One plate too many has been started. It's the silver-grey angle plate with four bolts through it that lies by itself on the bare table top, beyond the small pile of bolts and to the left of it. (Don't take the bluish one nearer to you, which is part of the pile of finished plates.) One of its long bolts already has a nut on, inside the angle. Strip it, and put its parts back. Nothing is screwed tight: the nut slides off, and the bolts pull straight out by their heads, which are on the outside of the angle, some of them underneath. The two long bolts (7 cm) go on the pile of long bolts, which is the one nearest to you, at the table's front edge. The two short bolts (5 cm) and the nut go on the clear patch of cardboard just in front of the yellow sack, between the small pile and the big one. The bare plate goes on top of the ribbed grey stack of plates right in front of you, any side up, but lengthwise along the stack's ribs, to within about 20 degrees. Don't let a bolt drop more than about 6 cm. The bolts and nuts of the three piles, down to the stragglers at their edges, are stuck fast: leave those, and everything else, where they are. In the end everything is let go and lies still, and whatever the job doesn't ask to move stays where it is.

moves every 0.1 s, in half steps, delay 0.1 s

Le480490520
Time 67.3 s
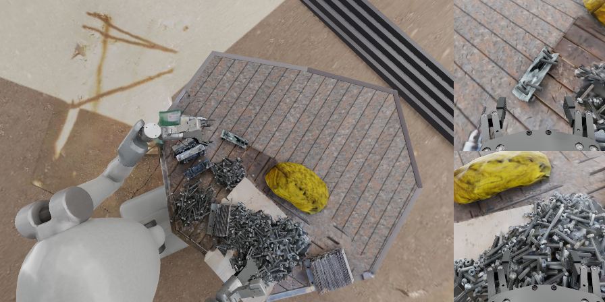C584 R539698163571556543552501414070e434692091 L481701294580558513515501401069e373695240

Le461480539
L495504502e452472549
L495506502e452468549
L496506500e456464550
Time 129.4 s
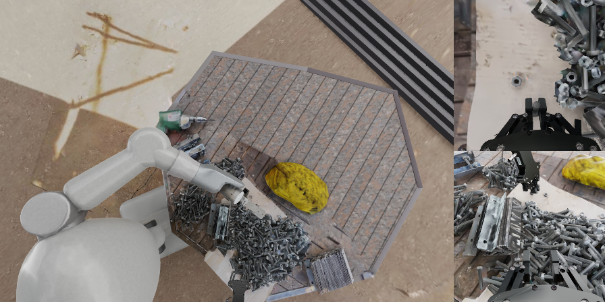C584 R517700150510547588599499489024e459624050 L524735216530593477441500420007e441640264

L500502504
L500502504
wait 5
L500500500500500500521
L500500500500500500521
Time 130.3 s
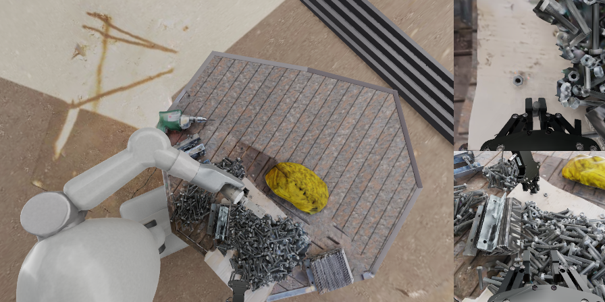C584 R517700150510547588599499489024e459624050 L524735216530593478441500420007e441641264

L500500500500500500517
hold
L500474500
L500446500
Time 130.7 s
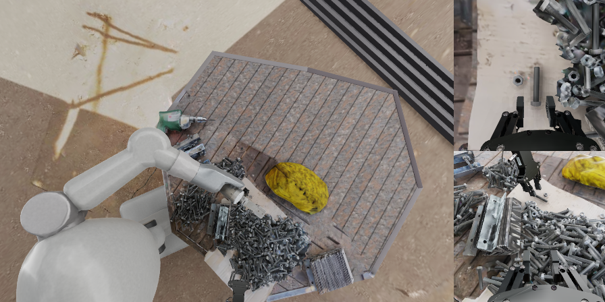C584 R517700150510547588599499489024e459624050 L524735216530593478441500420026e441641264

L504412506
L502398514497498497500
L502424540496494489500
L497456562494490484500
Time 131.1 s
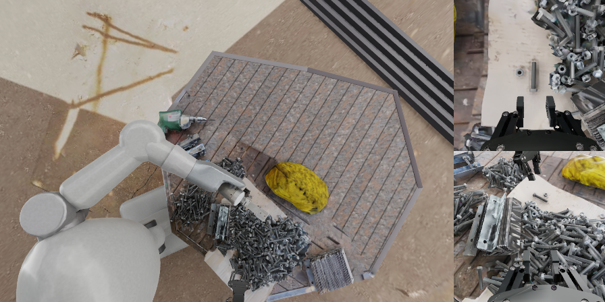C584 R517700150510547588599499489024e459624050 L523719218531592477441500419026e437633269

L491478566495488487500
L490488568493488486500
L490498568491488485500
L485506574492486488500
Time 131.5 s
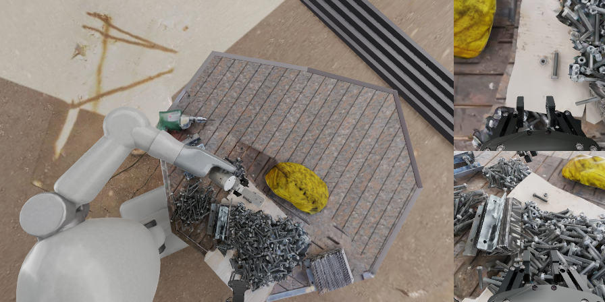C584 R517700150510547588599499489024e459624050 L522715231543587476448502415026e427632279

L486506570495488487500
L487504573493488486500
L484506572493486486500
L484508572493486486500
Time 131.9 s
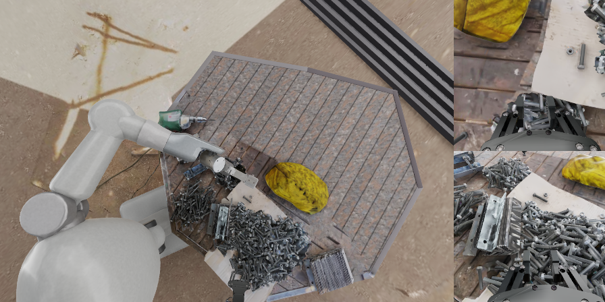C584 R517700150510547588599499489024e459624050 L520715246554581476456503410026e415634286

L484508572493488486500
L484506572494488489500
L485506572494488489500
L487506575493488486500
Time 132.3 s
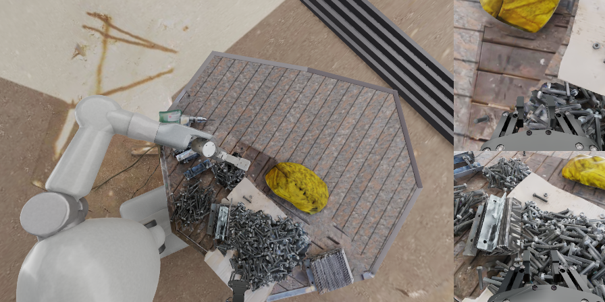C584 R517700150510547588599499489024e459624050 L518716259563574477463503407026e405636290

L485508574493486486500
L484516572492486488500
L488520562494488489500
L489522554495490491500
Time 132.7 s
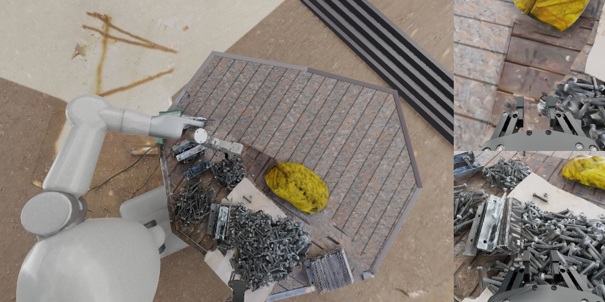C584 R517700150510547588599499489024e459624050 L516717272571567479470501404026e398637291

L491518540496494494500
L494510524
L498514510e495516498
L500518504499498497500e499518497
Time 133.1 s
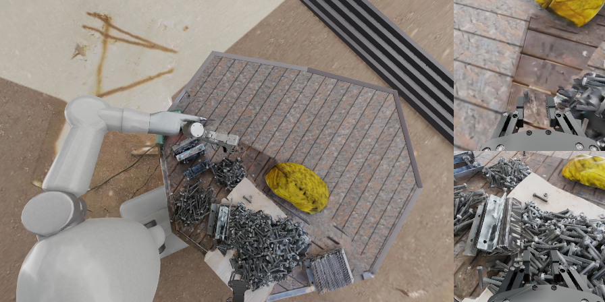C584 R517700150510547588599499489024e459624050 L514721280575563481475501403026e396640291

L497524503
L498520504
L500516504
L500514500
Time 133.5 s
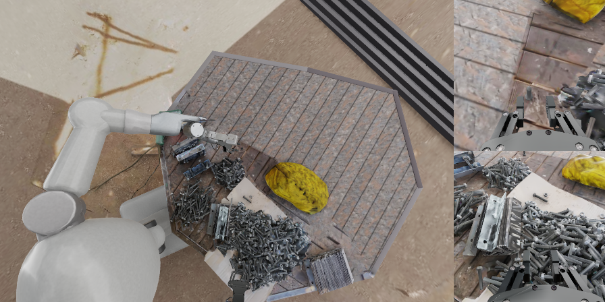C584 R517700150510547588599499489024e459624050 L514724281576562481476501403026e396642291

L500512500
L500512500
L499510502
L498506499
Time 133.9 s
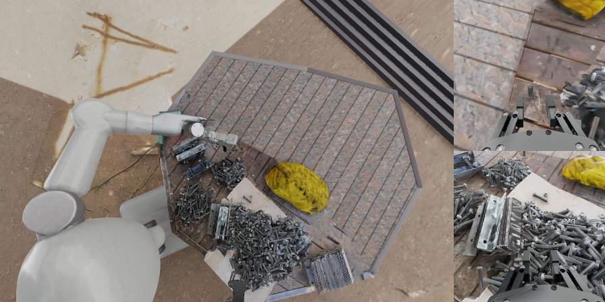C584 R517700150510547588599499489024e459624050 L514727282576562481476500403026e397643290

hold
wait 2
L510512498498498499505
L521524496498498499505
L526530496
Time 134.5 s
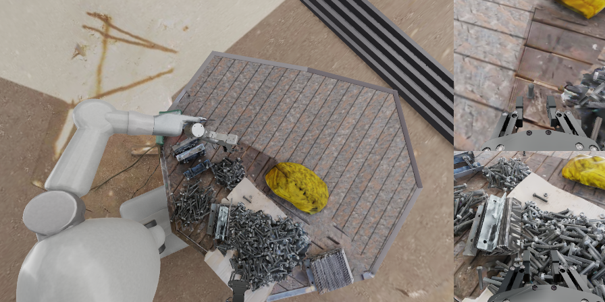C584 R517700150510547588599499489024e459624050 L515729282576562482477500403029e398644290

L524524495
L519520497
L512512497
L510510498500498500500
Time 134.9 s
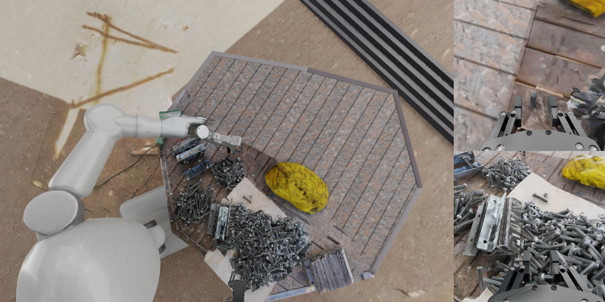C584 R517700150510547588599499489024e459624050 L519733281576562482477500403031e403647287

L512508499
L512508499
L511508500
L509508500
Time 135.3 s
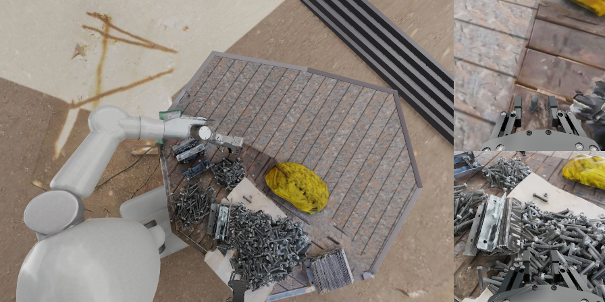C584 R517700150510547588599499489024e459624050 L521736281576562482477500403031e406649286

L510508498
L507504499
L504500500
hold
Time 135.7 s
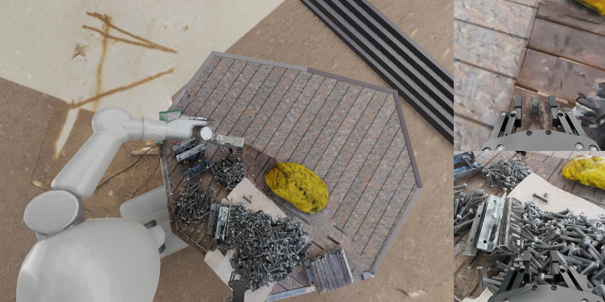C584 R517700150510547588599499489024e459624050 L522737281576562482477500403031e407650285

hold
hold
L503498499498498499468
L501500498498498499468
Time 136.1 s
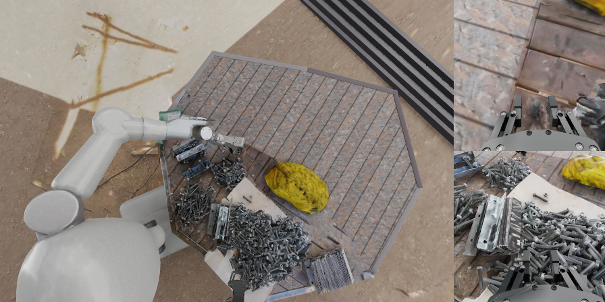C584 R517700150510547588599499489024e459624050 L522737281576562482477500403025e407650285

L500500500500500500481
L501500498500500500494
L500500500500500500494
L500500500500500500494
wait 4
L501474498
L502448496
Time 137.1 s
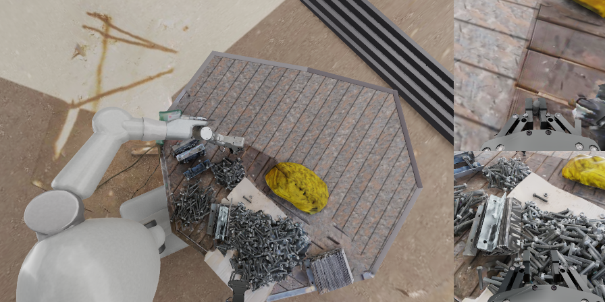C584 R517700150510547588599499489024e459624050 L522737281577562482478500402007e407650285

L508422477503504503494
L510414457506508507494
L517434437507514510494
L516464435506514511494
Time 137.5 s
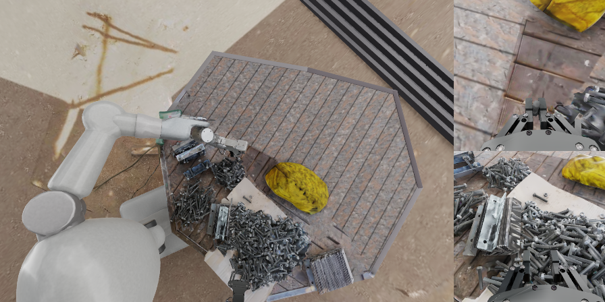C584 R517700150510547588599499489024e459624050 L523724274572566481474500403007e405643288

L515482432506514511494
L514488430506514511494
L514494430508514512494
L514496430506514511494
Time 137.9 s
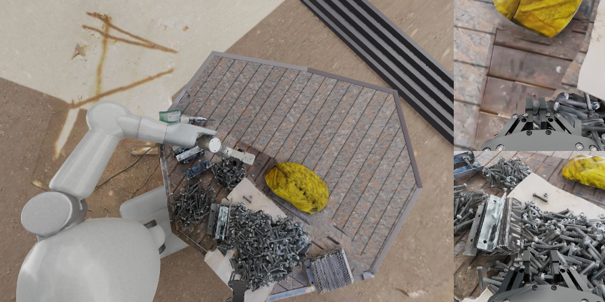C584 R517700150510547588599499489024e459624050 L525721261564574477465501406007e412640286

L514496430506514511494
L514496430508514512494
L515496432506514511494
L515496432506514511494e547502468
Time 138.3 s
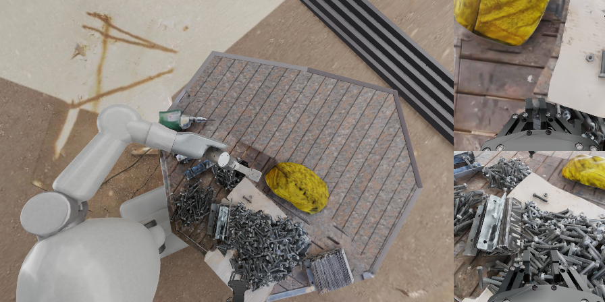C584 R517700150510547588599499489024e459624050 L527721246554580475456502410007e421639282

L513500431507514514494e551504464
L515502428505514513494
L514518438507512514494
L514528454510510513494
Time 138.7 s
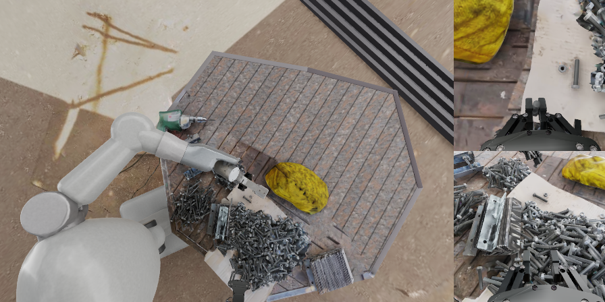C584 R517700150510547588599499489024e459624050 L529723233543586473447500415007e430639275

L511532461509510510494
L509526469507508510494
L505516485504504506494
L503516493503502503494
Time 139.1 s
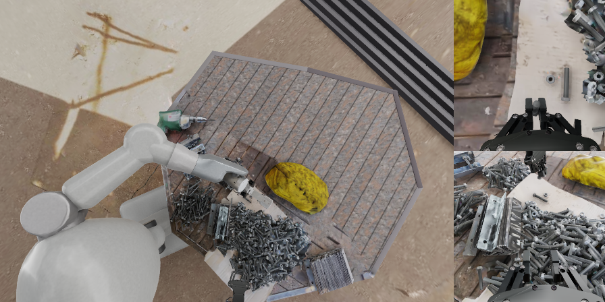C584 R517700150510547588599499489024e459624050 L531728226536590475443500418007e438639267

L501520498505502504494
L501522494503502503494
L502518496503502503494
L500516500
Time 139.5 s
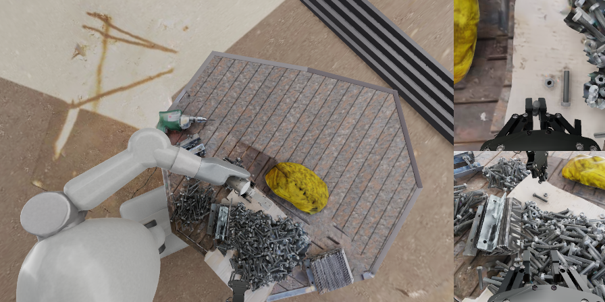C584 R517700150510547588599499489024e459624050 L532731224533592476441500419007e441641263

L503512499503502503494
L501514498
L503512497
L501512498
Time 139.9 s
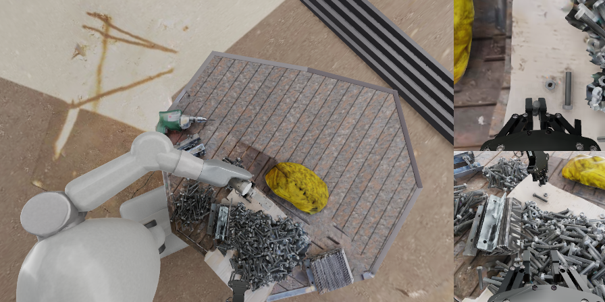C584 R517700150510547588599499489024e459624050 L532734224531592477441500419007e443641260

L500506500
hold
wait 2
L499500502502500501524
L499500502502500501524
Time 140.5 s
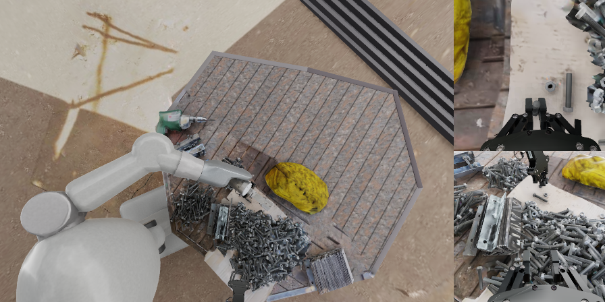C584 R517700150510547588599499489024e459624050 L532735224531592477441500420008e443642260

L500500500502500501519
L502498501
L501470503
L501442503
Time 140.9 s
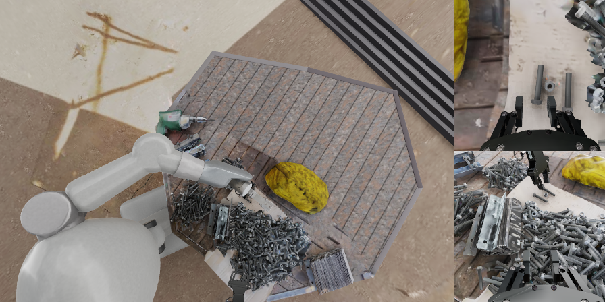C584 R517700150510547588599499489024e459624050 L532735224530593478440500420029e443641260

L490416517494500493500
L476406533490498487500
L458414560487496481500
L445424565484496477500
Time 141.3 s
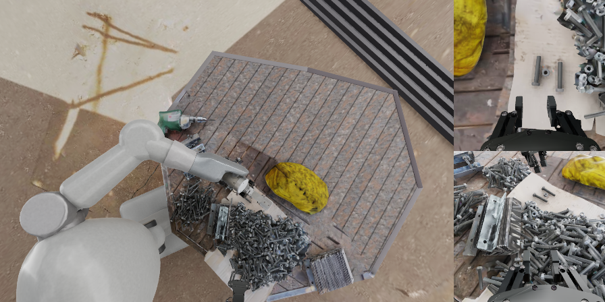C584 R517700150510547588599499489024e459624050 L528719227535590474440500420029e435635271

L437434573482494477500
L439432569483496475500
L448442562487496479500
L455450552488496484500
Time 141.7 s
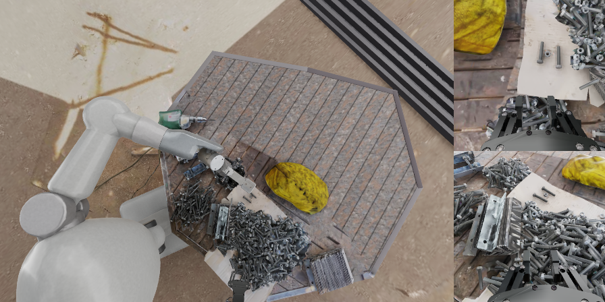C584 R517700150510547588599499489024e459624050 L516706240550579465442500418029e413632287

L474470528493498490500
L492490514
L501494498e497508501
L503496499
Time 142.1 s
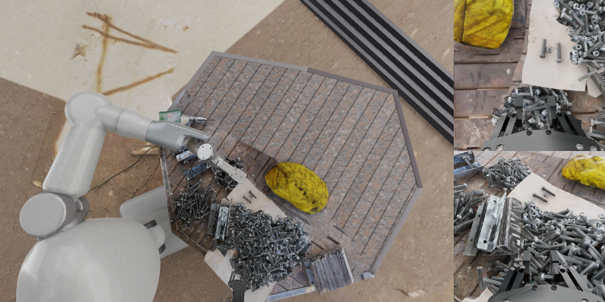C584 R517700150510547588599499489024e459624050 L512702245555575462443500418029e402631291

hold
hold
hold
hold
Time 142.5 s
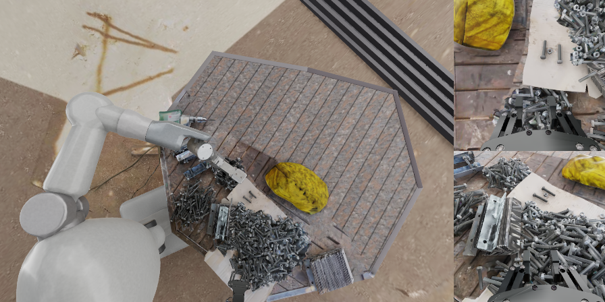C584 R517700150510547588599499489024e459624050 L512701245555574462443500418029e402632291

hold
hold
hold
hold
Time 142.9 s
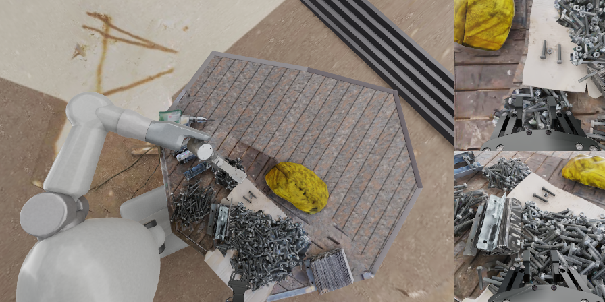C584 R517700150510547588599499489024e459624050 L512701245555574462443500418029e402632291

hold
hold
hold
hold
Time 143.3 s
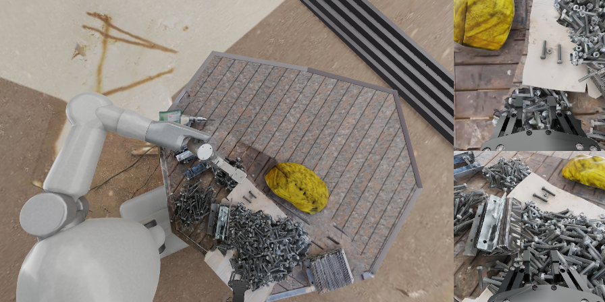C584 R517700150510547588599499489024e459624050 L512701245555574462443500418029e402632291

hold
hold
hold
hold
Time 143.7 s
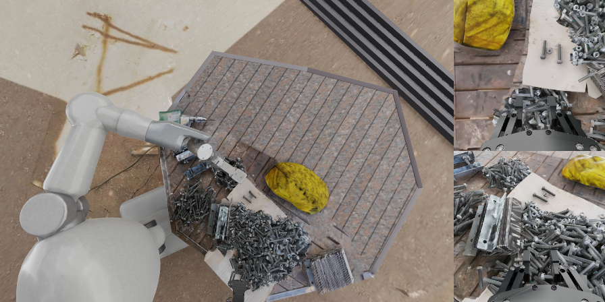C584 R517700150510547588599499489024e459624050 L512701245555574462443500418029e402632291

done
